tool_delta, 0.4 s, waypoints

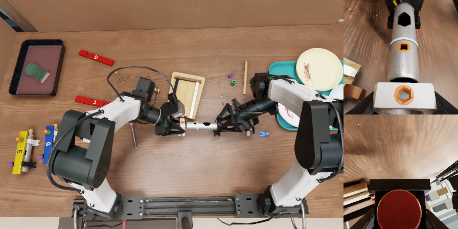R 151 717 208, -77 59 -24, 0 -37 -93, 42. L 16 722 203, 83 53 -18, 2 -35 -93, 42. Camera 795, -2 95 32, 100 3 0

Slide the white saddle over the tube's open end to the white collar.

R500501500500500500458 L503500505501500502458
